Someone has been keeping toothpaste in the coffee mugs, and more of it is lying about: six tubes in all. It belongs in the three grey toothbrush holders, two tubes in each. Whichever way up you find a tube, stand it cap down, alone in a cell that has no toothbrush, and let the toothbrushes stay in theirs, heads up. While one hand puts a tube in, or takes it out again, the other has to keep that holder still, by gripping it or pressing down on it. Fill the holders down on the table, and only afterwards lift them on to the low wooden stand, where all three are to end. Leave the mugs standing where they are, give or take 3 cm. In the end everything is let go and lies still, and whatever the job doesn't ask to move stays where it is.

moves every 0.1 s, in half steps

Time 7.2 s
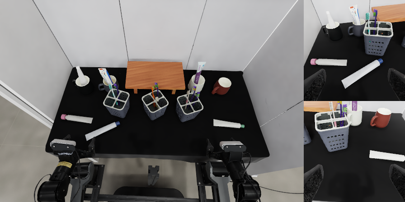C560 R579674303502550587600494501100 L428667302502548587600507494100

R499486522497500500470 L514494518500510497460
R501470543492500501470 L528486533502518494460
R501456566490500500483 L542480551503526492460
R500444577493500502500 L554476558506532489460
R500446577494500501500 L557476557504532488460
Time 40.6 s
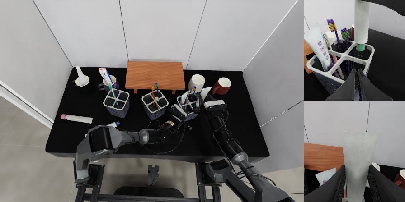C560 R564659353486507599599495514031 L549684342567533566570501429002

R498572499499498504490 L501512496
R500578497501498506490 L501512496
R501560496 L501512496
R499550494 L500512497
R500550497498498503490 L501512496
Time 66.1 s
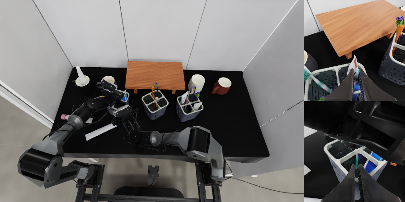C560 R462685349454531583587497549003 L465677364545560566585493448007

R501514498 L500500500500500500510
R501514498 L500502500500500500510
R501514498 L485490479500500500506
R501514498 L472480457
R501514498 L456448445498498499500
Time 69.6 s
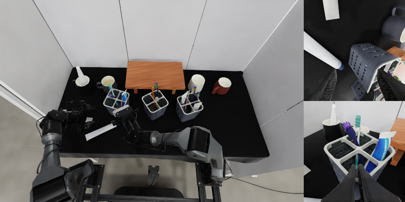C560 R462685349454531583587497549003 L429686334533581548505448585064

R501514498 L503532472471466469500
R501514498 L502532474471466469500
R501514498 L502532474471466469500
R501514498 L503532472471468469500
R501514498 L505532474472468467500
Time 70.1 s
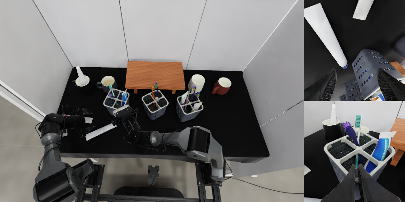C560 R462685349454531583587497549003 L427691328537583542475466590064

R501514498 L506534472471470466500
R501514498 L506536472469470465500
R501514498 L508536476473480465500
R501514498 L508534479477488468500
R501514498 L510528483484494471500
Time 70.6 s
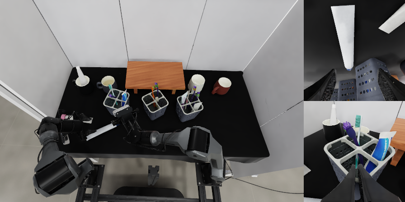C560 R462685349454531583587497549003 L427698323546582534454489588064

R501514498 L511518488490498480500
R501514498 L512514491495502484500
R501514498 L511514496496504485500
R501514498 L511516496498506486500
R501514498 L512516497498506486500
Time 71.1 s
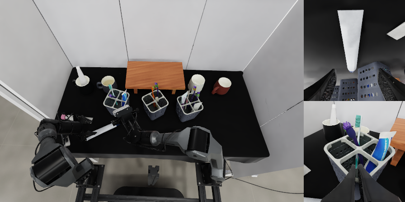C560 R462685349454531583587497549003 L427702322552580531454496589064

R501514498 L512516497498508486500
R501514498 L512512497500506487500
R501514498 L511508496500504490500
R501514498 L511502496499502492500
R501514498 L511500498499502492500
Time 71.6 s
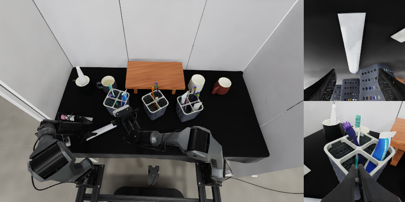C560 R462685349454531583587497549003 L427704322555578529456498590064

R501514498 L511500498500502493500
R501514498 L511498498500502493500
R501514498 L511498498500500493500
R501514498 L510498497
R501514498 L507500498
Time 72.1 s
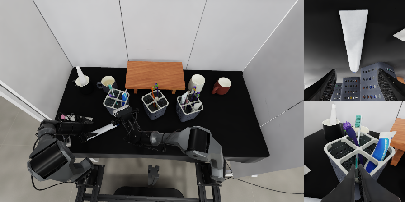C560 R462685349454531583587497549003 L428704322557577529456499590064

R501514498
R501514498
R501514498
R501514498
R501514498 L500524497
R501514498 L498544496498502499500
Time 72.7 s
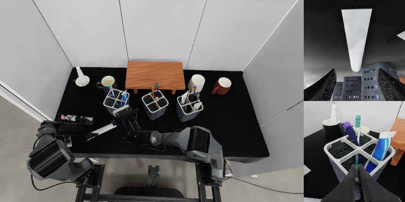C560 R462685349454531583587497549003 L429705321559576528457501590064

R501514498 L495542496
R501514498 L492542501
R501514498 L490540503
R501514498 L490538503
R501514498 L490528503
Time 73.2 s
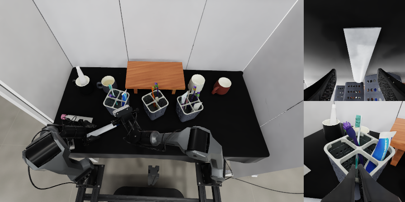C560 R462685349454531583587497549003 L429713320560575527458502591064

R501514498 L492524504
R501514498 L492522504
R501514498 L492522504
R501514498 L493522502
R501514498 L493522502
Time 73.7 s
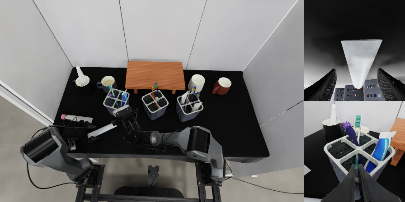C560 R462685349454531583587497549003 L429717321560575528457501590064

R501514498 L493522502
R501514498 L493516502
R501514498 L493512502
R501514498 L493510500
R501514498 L493510500
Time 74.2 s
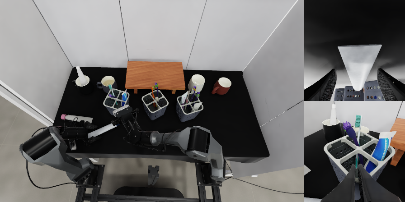C560 R462685349454531583587497549003 L429718321560575528458500591064

R501514498 L493510500
R501514498 L494510498498498503460
R501514498 L493510500498498503460
R501514498 L494508498498500503460
R501514498 L494508495498500503466
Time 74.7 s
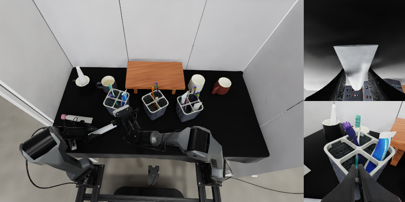C560 R462685349454531583587497549003 L429718322561574529457500590034

R501514498 L494508495498500503467
R501514498 L495508496498500503467
R501514498 L494508495
R501514498 L494508495
R501514498 L494508495
R501514498 L494508495
R501514498 L494508495
R501514498 L494508495
R501514498 L494508495
R501514498 L494508495
R501514498 L494486495
R501514498 L494462495
R501514498 L492438494501506508490
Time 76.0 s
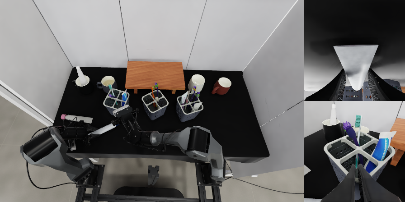C560 R462685349454531583587497549003 L428716321559576528456501590034

R501514498 L494418491506512512490
R501514498 L497424498514522515490
R501514498 L496440502519530521490
R501514498 L496450512524534525490
R501514498 L497452518528538526490
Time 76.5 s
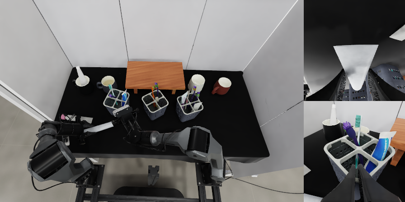C560 R462685349454531583587497549003 L426706322552580529469487594034

R501514498 L501450523530540527490
R501514498 L501448526531540525490
R501514498 L501446526533540527490
R501514498 L500444527533540527490
R501514498 L503442527531540528490
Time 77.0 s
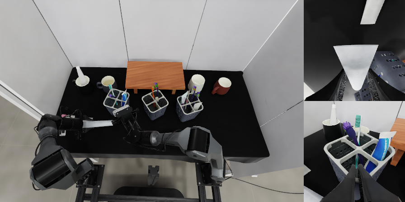C560 R462685349454531583587497549003 L425698327546583533496465594034

R501514498 L503440527531540528490
R501514498 L504438528531538528490
R501514498 L505438526533538527490
R501514498 L505436526533538527490
R501514498 L507434525533540529490
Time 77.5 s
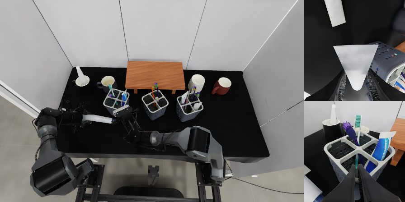C560 R462685349454531583587497549003 L424689333540583539525449583034

R501514498 L507432525533538529490
R501514498 L508432523533538529490
R501514498 L511430523533538529490
R501514498 L512430521533538529490
R501514498 L513428520533538529490
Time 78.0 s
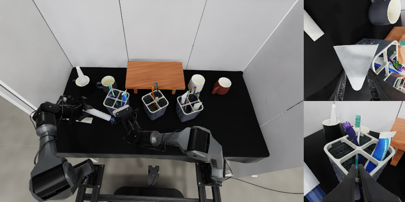C560 R462685349454531583587497549003 L425679339536581546552442562034

R501514498 L514426518533538529490
R501514498 L518424516533538529490
R501514498 L521422515533538529490
R501514498 L522420514533538529490
R501514498 L523420512535538531490
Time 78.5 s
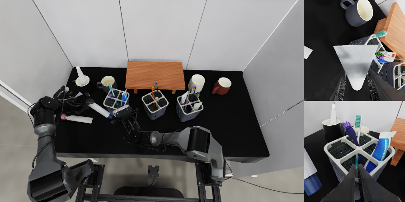C560 R462685349454531583587497549003 L428667343535578552574443535034

R501514498 L523420512536536529490
R501514498 L526420512536536529490
R501514498 L526418512536536529490
R501514498 L528418513536536529490
R501514498 L528418513536536529490
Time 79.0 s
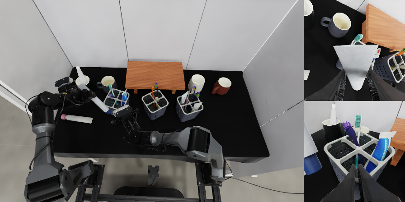C560 R462685349454531583587497549003 L433655347536573558588453505034

R501514498 L528418513536536529490
R501514498 L529420511537536527490
R501514498 L529422511537536527490
R501514498 L530428513534536528490
R501514498 L532428514534536525490
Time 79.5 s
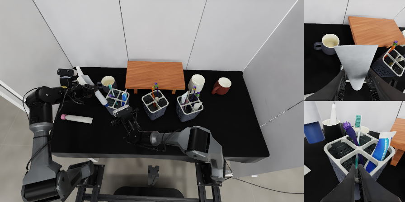C560 R462685349454531583587497549003 L438643351538567564592471474034

R501514498 L534432515534536525490
R501514498 L533436512534538525490
R501514498 L538446513532540524490
R501514498 L538458513531540523490
R501514498 L532490514523532517490
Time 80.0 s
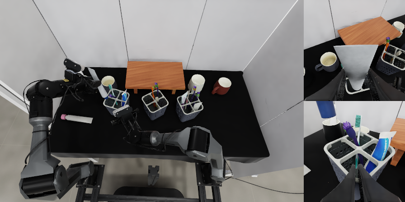C560 R462685349454531583587497549003 L444637355544563564585493448034

R501514498 L525514513517522510490
R501514498 L519524514514514505490
R501514498 L514522515510508503490
R501514498 L509506512510506503490
R501514498 L507500508510502500490
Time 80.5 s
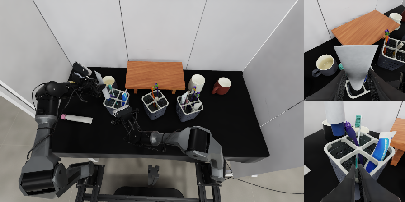C560 R462685349454531583587497549003 L447645357548563561580498440034

R501514498 L506498505510502500490
R501514498 L506498502508500499490
R501514498 L506496502508500499490
R501514498 L506494502510500497490
R501514498 L506498499508500499490
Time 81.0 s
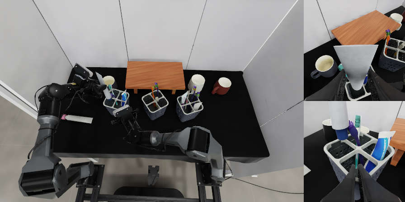C560 R462685349454531583587498549003 L447647358548561563580498440034

R501514498 L504504498
R501514498 L502504497
R500514497 L502504497
R501514498 L502504494
R501514498 L502504494
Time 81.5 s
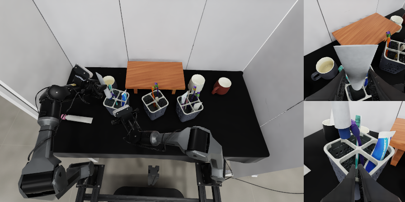C560 R462685349454531583587498549003 L447647358548559564580499440034

R501514498 L502504494
R501514498 L502504497
R501514498
R501514498
R501514498
R501514498
R500514497 L489498494
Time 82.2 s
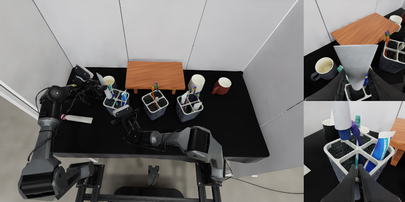C560 R462685349454531583587498549003 L448647357549559564580500440034

R501514498 L480494490
R500514497 L474496485
R501514498 L473496483
R501514498 L487498488
R501514498 L499496492
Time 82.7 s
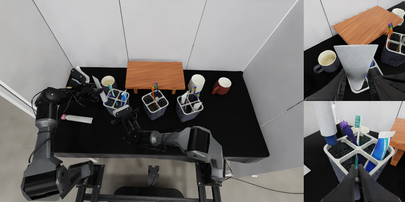C560 R462685349454531583587498549003 L443651355547563562580500440034

R501514498 L512494501504502501490
R500514497 L520496507505504504490
R501514498 L517504507506502502490
R501514498 L507510510507500500490
R501514498 L499516512508498499490
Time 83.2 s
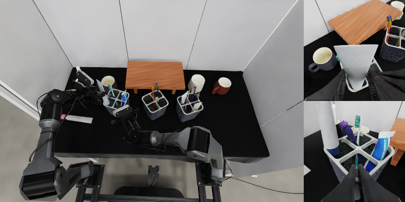C560 R462685349454531583587498549003 L445657354547565559578501437034

R500514497 L500516510508498496490
R501514498 L501520508508498493490
R500514497 L500524507509496492490
R501514498 L498534506509496492490
R500514497 L497536508509496492490
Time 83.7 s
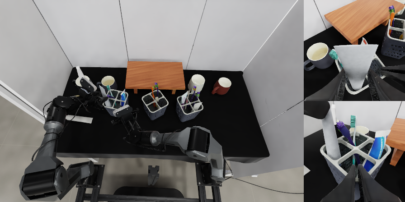C560 R462685349455531584587497549003 L445667354548564560577501436034

R500512497 L497534510510496490490
R501510498 L497536510510496490490
R501510498 L499534512507496490490
R501510498 L499528512507496490490
R501510498 L498516513506496492490
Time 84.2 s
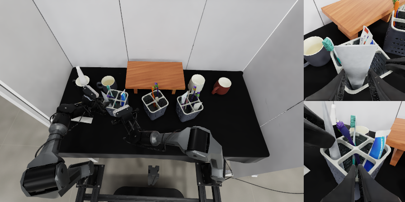C560 R462685349455531584587497549003 L445678354550561561577501436034

R501510498 L498508513508496493490
R501510498 L498504513506496495490
R501510498 L496500515506496495490
R501510498 L496492515505494494490
R501510498 L496492515505494494490
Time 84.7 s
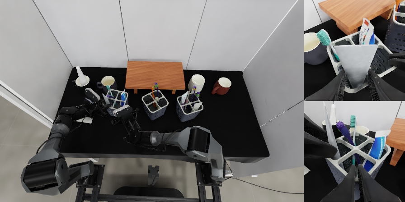C560 R462685349455531584587497549003 L445683353551561561577500436034

R501510498 L496492515506494495490
R500510500 L496496515506496495490
R501510498 L496494515506496495490
R501510498 L496488515505496496490
R501510498 L498484513504496495490
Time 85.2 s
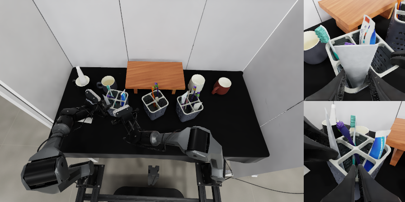C560 R462685349455531584587497549003 L446685354551560562577500436034

R501510498 L495484514504494495490
R501510498 L495484514504494495490
R501510498 L495484514504494495490
R501510498 L496486512504496495490
R501510498 L497486510
R501510498 L498486509
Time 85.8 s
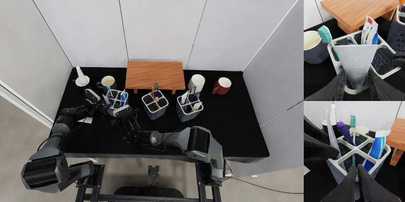C560 R462685349455531584587497549003 L445685355551559563578499438034

R501510498 L500488507
R501510498 L500492503
R501510498 L502496501
R501510498
R501510498
R501510498
R501510498
R501510498
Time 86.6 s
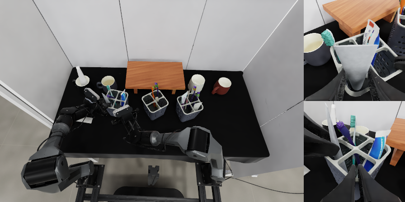C560 R462685349455531584587497549003 L445683355551558564578500438034

R501510498 L501500498500500500508
R501510498
R501510498 L501500498500500500514
R501510498
R500510500 L500500500500500500496
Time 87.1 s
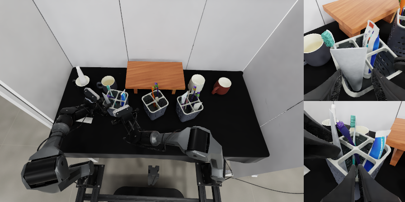C560 R462685349455531584587497549003 L445683355551558564579499438044

R501510498 L500502497499500502490
R501510498
R501510498
R501510498 L498502499499500502510
R501510498 L498502499500500503510
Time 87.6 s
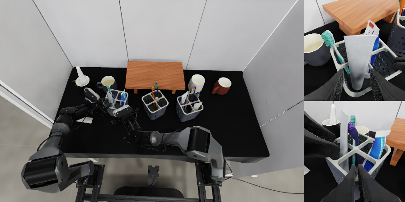C560 R462685349455531584587497549003 L445683355551558564579499438043

R501510498 L484492481502500501506
R500510500 L469480462
R501510498 L460466446498502503500
R501510498 L462460437495504504500
R501510498 L467458441494506505500
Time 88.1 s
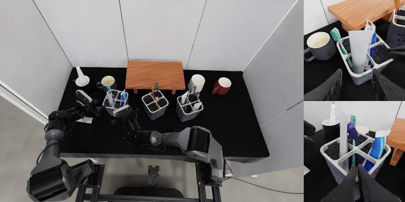C560 R462685349455531584587497549003 L438677348549558564579502438047

R501484498 L465472449490510517500
R502458497 L464486454487516528500
R520444483 L465504467483518533517
R535428469 L469514475483518533517
R539424464502496507500 L475518484487514528509
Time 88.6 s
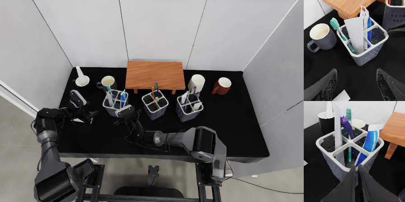C560 R468685347457538582588495548003 L431673341543572555571511430063

R552420474507496508500 L476522489488512523500
R562422484507498510500 L479524495486514522500
R573424489506498509500 L479526495486516522500
R576428492507500510500 L478526496485516524500
R578430493507500510500 L478526496487516525500
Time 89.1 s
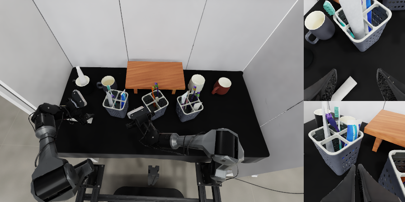C560 R483681342458541581587494549003 L426677340534582546562517423064

R580434492507500510500 L477526498487518525500
R550436497509500512500 L484520498491512516500
R550440497509500512500 L483520500491512516500
R558442496510500513500 L482522501489514519500
R576442494510500513500 L476524502488516523500
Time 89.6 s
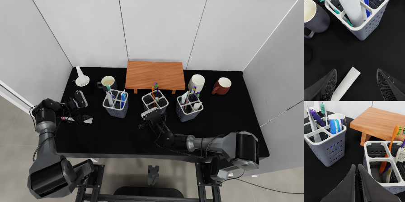C560 R498679340459542581588494547003 L423680339526589537552519417064

R550442497510500513500 L483518503490512517500
R548444498510500513500 L482518501491512518500
R557448500512500514500 L480520503490514520500
R574452500513500512500 L475522504489516522500
R549452501513500512500 L480518503491512516500
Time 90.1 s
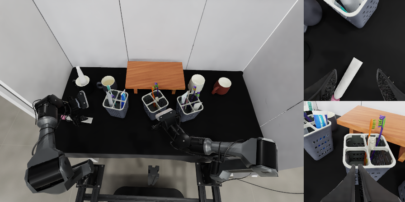C560 R513679339460541582589494546003 L419683339517594529541520411064

R539460519513500512500 L474520505489514522500
R535470536514502515500 L468524506487520528500
R513474547514500515500 L460528507482524534500
R483472550512498514500 L456528509483526537500
R471462536512496511500 L454528511483526537500
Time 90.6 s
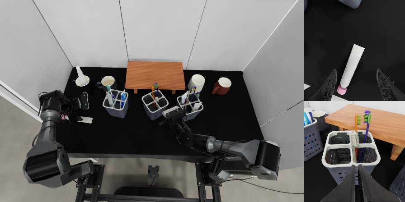C560 R519683345462540583590496543003 L413687340501598518525517405064

R473456523512496511500 L456526512483526537500
R479446515513496512500 L458526513481526539500
R482444511513498512500 L458526516481526539500
R482444511513498512500 L463526520483526537500
R483446510514498511500 L465528521483528537500
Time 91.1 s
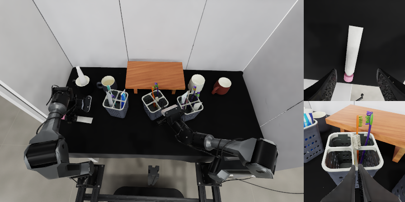C560 R517682347460538583590497544003 L405692341479598506504507400064

R487454508511498508500 L483534523485526534500
R494466505508500506500 L496538522487524528500
R499476504506500505500 L504534518492518521500
R502488501 L504536511494512511500
R502494501 L504534505496508505500
